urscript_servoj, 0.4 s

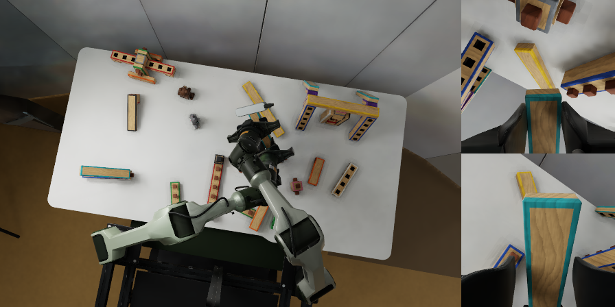R joints 40 122 -90 -42 48 36, 445 -64 153, 56 -12 -82, 38 -84 38, 46. L joints -63 141 -112 54 53 56, 393 -116 93, 73 1 -68, -37 85 -39, 31. Camera 210 -23 1295, 11 2 -99, 18 -98 0
servoj([0.7012, 2.1257, -1.5738, -0.7298, 0.8292, 0.6198]) # right
rq_move(139) # right
servoj([-1.1016, 2.4685, -1.9613, 0.9504, 0.9252, 0.9731]) # left
rq_move(176) # left

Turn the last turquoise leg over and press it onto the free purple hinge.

servoj([0.6982, 2.1389, -1.5838, -0.7465, 0.8288, 0.6356]) # right
rq_move(136) # right
rq_move(255) # left
